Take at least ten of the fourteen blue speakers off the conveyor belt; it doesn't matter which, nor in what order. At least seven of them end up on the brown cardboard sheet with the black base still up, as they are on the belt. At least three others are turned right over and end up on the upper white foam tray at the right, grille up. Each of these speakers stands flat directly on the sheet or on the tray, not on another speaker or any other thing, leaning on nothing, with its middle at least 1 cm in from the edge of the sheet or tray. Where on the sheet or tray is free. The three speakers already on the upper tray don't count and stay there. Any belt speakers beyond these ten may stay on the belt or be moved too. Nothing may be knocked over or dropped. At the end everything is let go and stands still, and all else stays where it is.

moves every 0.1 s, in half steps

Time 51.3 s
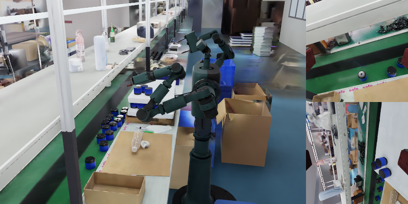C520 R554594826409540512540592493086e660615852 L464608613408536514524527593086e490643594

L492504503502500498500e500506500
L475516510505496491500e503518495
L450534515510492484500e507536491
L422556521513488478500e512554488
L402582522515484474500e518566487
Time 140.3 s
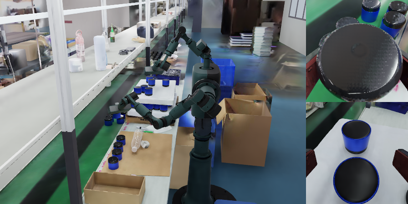C520 R498652831482555582598501521076e554559799 L434699739470558575592496540059e514676643

L478482414509494489490e507526477
L477480392511492488490e510530472
L480480368511492490490e514534470
L483484347509492493490e518536467
L492488327509490495490e519536465
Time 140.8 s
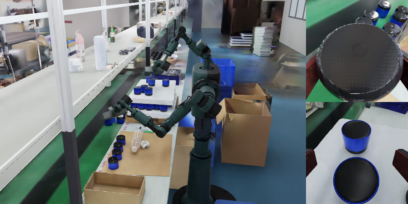C520 R498652831482555582598501521076e554559799 L428693703469554579588485545059e517684635

L504492312508488499490e523538464
L519496302504488501490e525536464
L537502303503486504490e526534466
L556508306499486504490e528532468
L572510318493486505490e526528468
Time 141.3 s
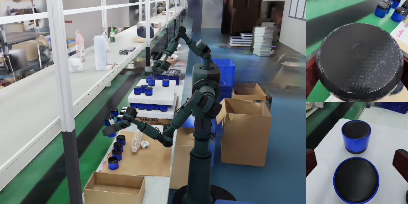C520 R498652831482555582598501521076e554559799 L438693650458551575582486556059e524694626

L582510331489486508490e526526470
L589514356487488506490e525522474
L588514381486488504490e523520479
L581512402486490504490e522516481
L570510426488492504490e516512486
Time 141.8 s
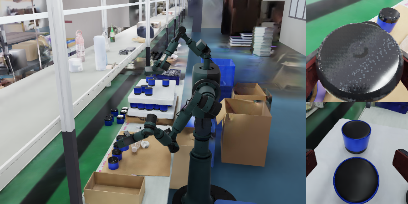C520 R498652831482555582598501521076e554559799 L461696616448557563576498565059e530699620

L554508450492494501490e513508490
L531506474494498501490e507506493
L511502490e502502498
hold
hold
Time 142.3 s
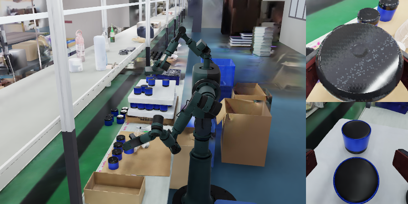C520 R498652831482555582598501521076e554559799 L467697611446559560575500566059e532700619

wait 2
L500512500
L500524500
L500528502
L500528502
L500528500
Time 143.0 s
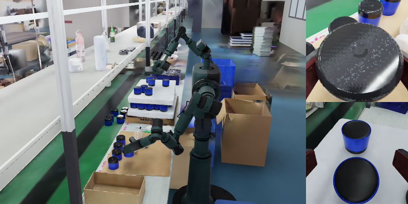C520 R498652831482555582598501521076e554559799 L466702611446559560575501566059e536702620

L502520500
L502520500
L500526500
L500528500
L500528500
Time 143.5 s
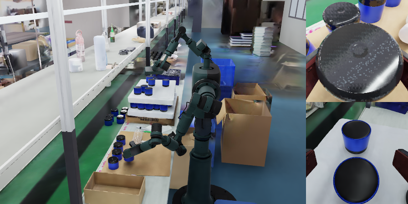C520 R498652831482555582598501521076e554559799 L466709611446559560575501566059e540704620

L502528500
L502520500
L500512500
L500510500
L500506500500500498518
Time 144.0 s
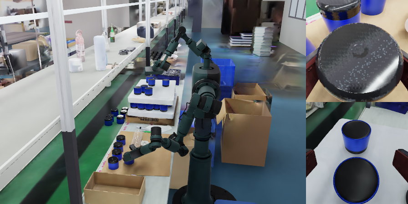C520 R498652831482555582598501521076e554559799 L467713610446559560575501567063e542705621

L500502502500500500518
L500498502500500500508
hold
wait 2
L500488500
L500476500
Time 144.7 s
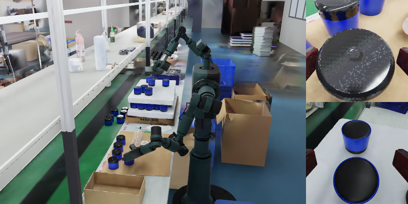C520 R498652831482555582598501521076e554559799 L467712611446559560575500567076e542704621

L500474500
L500472498
L500472498
L498472500
L498472500
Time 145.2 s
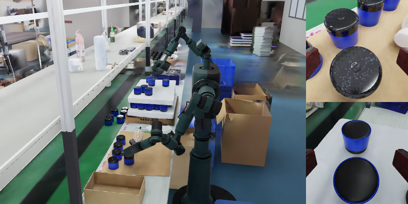C520 R498652831482555582598501521076e554559799 L467705611446559560575500567076e537702620

L500472500
L500472500
L500472500
L500472500
L498472500
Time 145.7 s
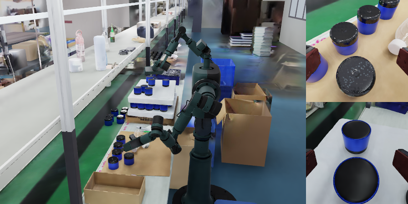C520 R498652831482555582598501521076e554559799 L467697611446559560575500567076e532700619

L498472498
L500472498
L500482500
L500496500
hold
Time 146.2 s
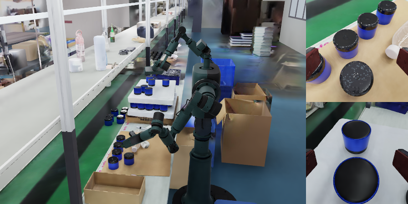C520 R498652831482555582598501521076e554560799 L467693611446559560575500567076e528698618

hold
R494502501e498502500
R475506497497496505500e494504501
R449508495493492511500e490508501
R424512490494488515500e482512500
R405514487492482517500e476516499
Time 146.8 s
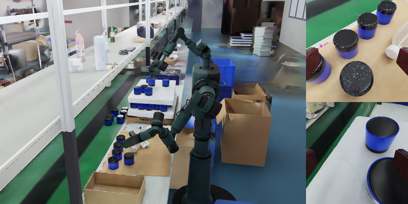C520 R488653830474556579596508525076e552561799 L467693611446559560575500567076e528698618

R388514481491478519500e476518499
R373512475489474522500e469524498
R364512468489470520500e467528498
R360512463491466519500e464532499
R360512453490462517500e463534497
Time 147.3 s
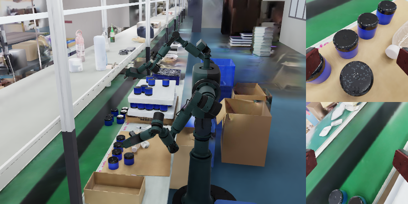C520 R449657821441555559580532551076e543569799 L467693611446559560575500567076e528698618

R367514444492460513500e461538497
R374518439493458511500e462540499
R390528435495456505500e461542497
R406536430498454498500e463544497
R424544430501454494500e465546499
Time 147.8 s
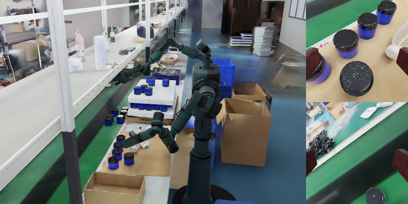C520 R418663803420555526551539577076e533580799 L467693611446559560575500567076e528698618

R445558435505454489500e467546498
R464568442506456483500e469548496
R481578452509460479500e471548496
R497582464513464476500e473548498
R511586478515468474500e477546495
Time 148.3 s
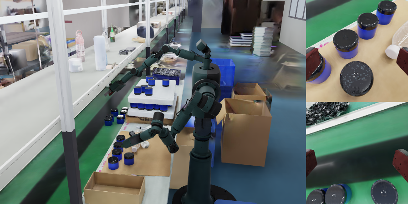C520 R412683789427568500524525594076e525592798 L467693611446559560575500567076e528698618

R521582493514474472500e479542497
R529578502516478471500e484540498
R530570512518480473500e486536498
R531562518517484475500e488532498
R529550520513490480500e492526497
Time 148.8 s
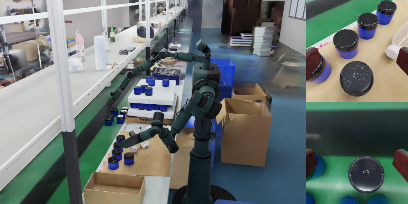C520 R419702792446584500510506599076e521602797 L467693611446559560575500567076e528698618

R525538519512494484500e494520499
R518526516509494489500e496514499
R511514509505496493500e498508498
R505506503e498504500
R500502502
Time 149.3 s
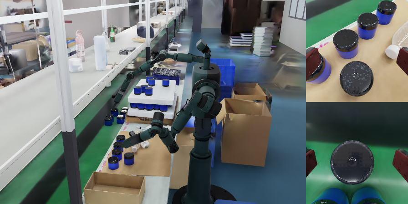C520 R423707795453588504507499600076e520605797 L467693611446559560575500567076e528698618

hold
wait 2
R499512496
R499522492
R501526494
R502528498
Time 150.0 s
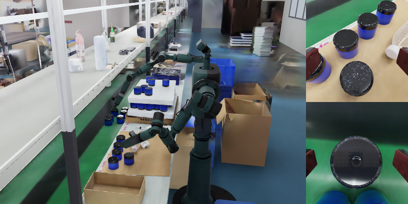C520 R423712794453588503506500600076e519608796 L467693611446559560575500567076e528698618

R500528500
R500528500
R500528500
R500520500
R500512500
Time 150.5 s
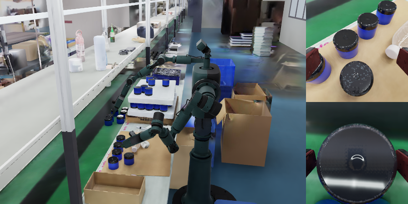C520 R423718793453588503507500600076e518613797 L467693611446559560575500567076e528698618

R500508500
R500506500500500500468
R500502500500500500468
R500500500500500500483
R500500500500500500486
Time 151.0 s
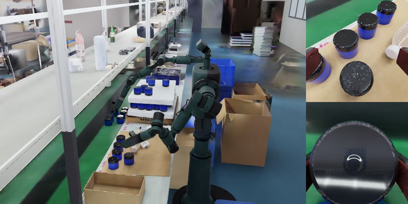C520 R423719793453588503507500600059e518613797 L467693611446559560575500567076e528698618

R500498500500500500486
R500500500500500500486
R500488500
R500476500
R498472500
R500472500
R500472500
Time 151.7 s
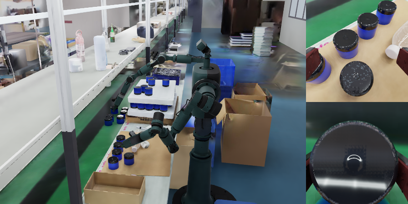C520 R423713794453588503507500600059e519609796 L467693611446559560575500567076e528698618

R498472500
R500472500
R500472500
R500472500
R500472500
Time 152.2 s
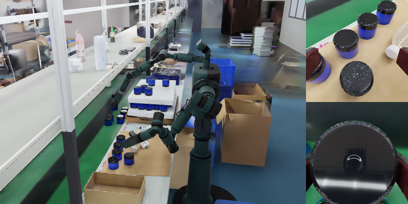C520 R423706794453588503507500600059e520604796 L467693611446559560575500567076e528698618

R500472498
R498474500
R498486500
hold
hold
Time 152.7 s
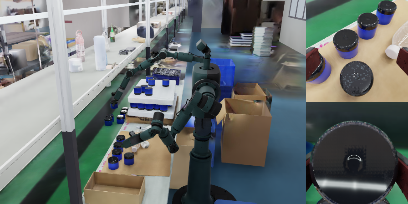C520 R423702793453588503507500600059e521602794 L467693611446559560575500567076e528698618

hold
R504498455500490500490e502496486
R516492342500464500490e505490447
R546486219500436500490e513484405
R591484150498420500490e522484382
R566492289498452498490e516492429
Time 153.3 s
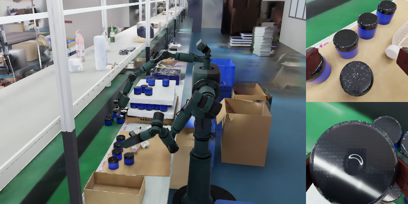C520 R435700737457589482462501592059e524599777 L467693611446559560575500567076e528698618

R583492313500454500490e521494434
R621488265500438502490e531490417
R608492319500454500490e525494436
R540498440500484500490e509498479
R505498489
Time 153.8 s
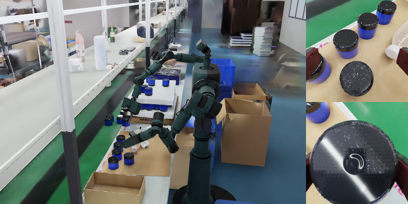C520 R455698700466588468433500574059e529598764 L467693611446559560575500567076e528698618

hold
hold
hold
R500512500
R500524500
R502528500
